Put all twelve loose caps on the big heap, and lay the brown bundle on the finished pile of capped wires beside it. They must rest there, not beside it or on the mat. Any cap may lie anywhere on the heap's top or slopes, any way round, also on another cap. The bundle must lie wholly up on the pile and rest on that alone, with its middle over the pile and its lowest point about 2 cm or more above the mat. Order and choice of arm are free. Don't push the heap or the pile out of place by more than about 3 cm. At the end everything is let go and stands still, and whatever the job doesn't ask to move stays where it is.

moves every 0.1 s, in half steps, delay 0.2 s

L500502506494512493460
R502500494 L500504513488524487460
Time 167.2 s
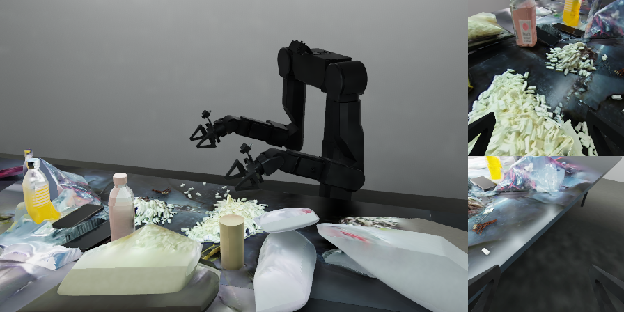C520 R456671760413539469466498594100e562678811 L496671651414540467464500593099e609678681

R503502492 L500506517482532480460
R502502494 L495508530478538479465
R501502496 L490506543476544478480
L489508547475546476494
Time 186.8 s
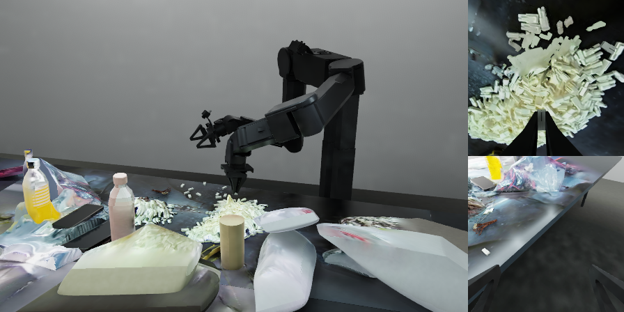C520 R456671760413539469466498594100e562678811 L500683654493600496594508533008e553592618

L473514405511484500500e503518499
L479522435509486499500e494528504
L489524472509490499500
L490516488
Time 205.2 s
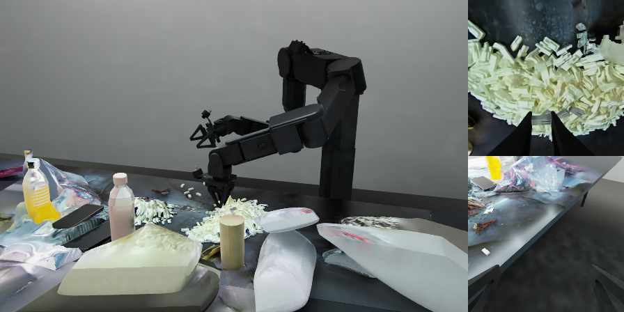C520 R456671760413539469466498594100e562678811 L488685630499600501549500587020e557601617

L502514501
L501506498
L503506499
L504506500
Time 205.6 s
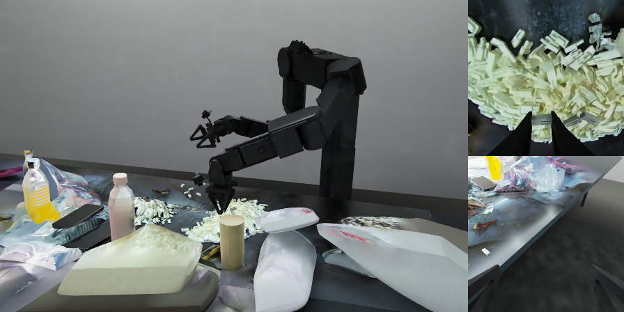C520 R456671760413539469466498594100e562678811 L489688630500600501549499587020e556602618

L504506500
L504504501
L502504501
hold
hold
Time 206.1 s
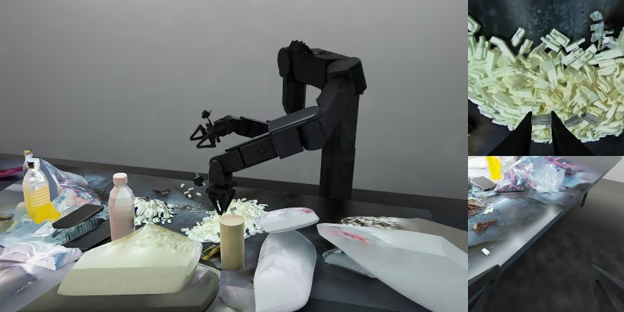C520 R456671760413539469466498594100e562678811 L489689630500600501549499587020e556602618

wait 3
L500496500500498500508
L500494500500500500508
L495476513500502500506
L492458523500504500500
L472456564503510503500
L454460596502512505500
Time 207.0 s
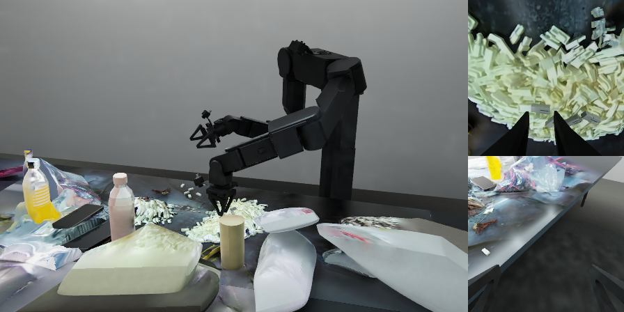C520 R456671760413539469466498594100e562678811 L490688630502600500550499587026e555603618

L445478633503518503500
L442488651505520504500
L444498648505520504500
L448508643504518501500
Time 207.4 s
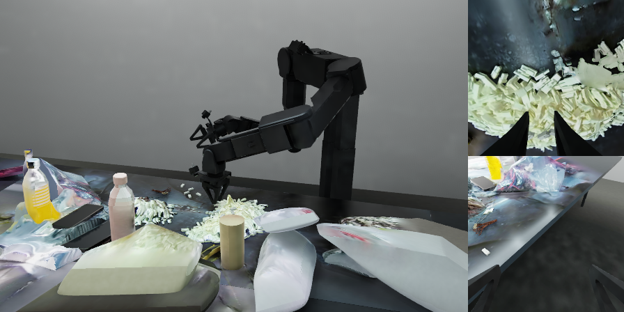C520 R456671760413539469466498594100e562678811 L483685648502600499556500583026e548603623

L450518635502516501500
L454530626500516500500
L465540600498512499500
L466542586498510499500
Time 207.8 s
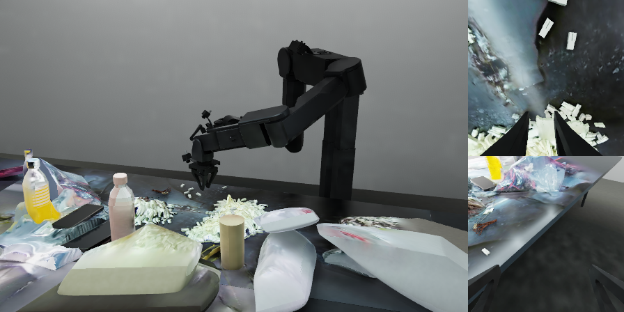C520 R456671760413539469466498594100e562678811 L471688681500600501568499574026e531608640

L476542555501508498500
L481542534500508500500
L492536505
L499530491
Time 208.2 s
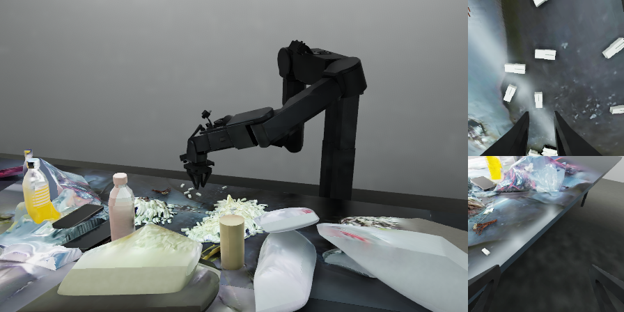C520 R456671760413539469466498594100e562678811 L466695695500600502573499568026e523612652

L498518489
L498510493
L499502497
hold
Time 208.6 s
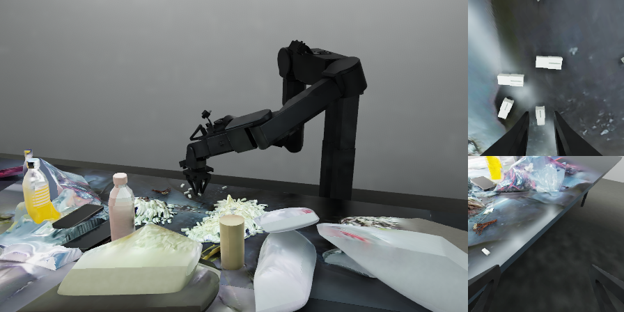C520 R456671760413539469466498594100e562678811 L465700694500600501573499568026e522615655

hold
hold
L501504498498502499481
L501508498498502499481
L500506500500500500492
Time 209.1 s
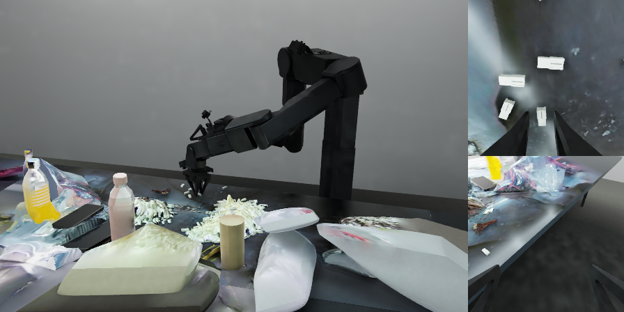C520 R456671760413539469466498594100e562678811 L465701694500600500574500568016e522615655

L500502500
L503500503
L503498503
L507480494
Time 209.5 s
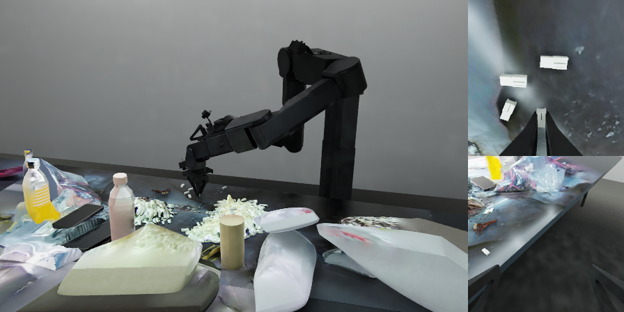C520 R456671760413539469466498594100e562678811 L465701693500600500574500568008e522615655

L510462484
L522446453
L524434424
L532432397501496503500
L542438392
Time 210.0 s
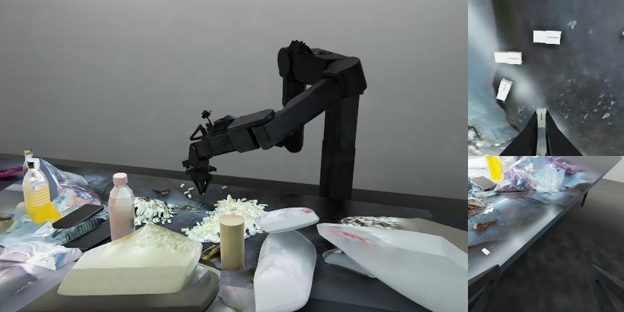C520 R456671760413539469466498594100e562678811 L469697688501600499574499567008e526612649

L546446391
L548448388
L547454383
L549458379501496503500
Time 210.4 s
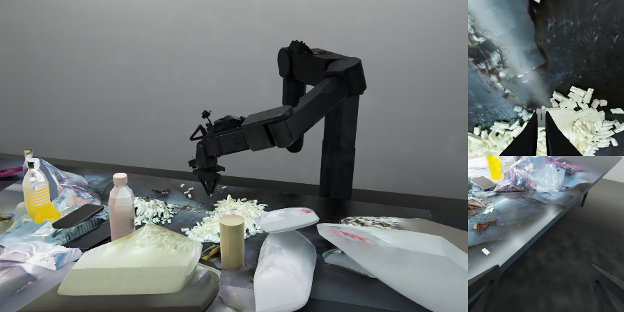C520 R456671760413539469466498594100e562678811 L480688662502600499574499568008e540604630

L543474390
L537488400e561492461
L520510433e537508480
L509526459503492503500
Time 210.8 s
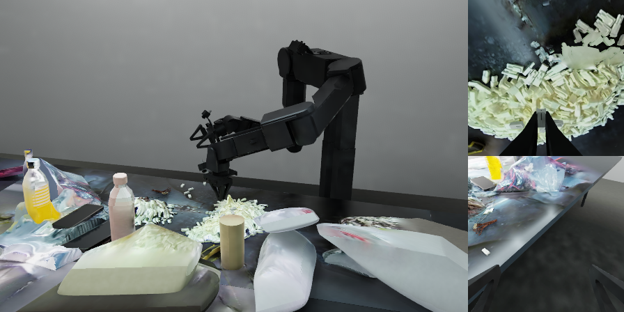C520 R456671760413539469466498594100e562678811 L490684641502600499575499567008e552600620

L509528480
L506518489
L498504495
L498500495
